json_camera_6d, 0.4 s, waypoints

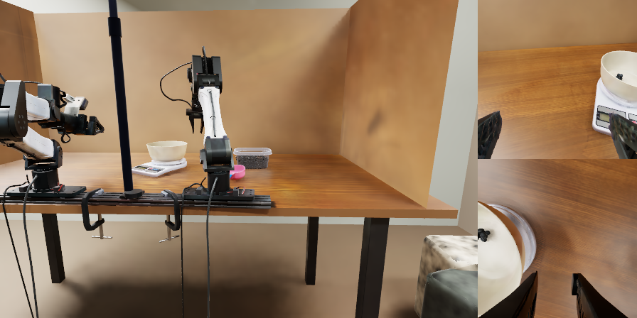R -181 -122 1241, -9 93 36, 98 2 19, 25. L -547 -111 1054, 23 7 97, 97 5 -23, 95. Camera 290, 0 -98 -20
{"right": {"position": [-0.181, -0.122, 1.241], "rotation": [-0.166, -0.369, 0.914, 0.982, 0.019, 0.186], "gripper": 0.025}, "left": {"position": [-0.547, -0.111, 1.054], "rotation": [0.061, -0.996, 0.059, 0.972, 0.046, -0.230], "gripper": 0.095}}

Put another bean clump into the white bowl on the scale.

{"right": {"position": [-0.014, -0.109, 1.241], "rotation": [-0.071, -0.272, 0.960, 0.989, 0.104, 0.103], "gripper": 0.025}, "left": {"position": [-0.547, -0.111, 1.054], "rotation": [0.062, -0.996, 0.059, 0.972, 0.046, -0.230], "gripper": 0.096}}
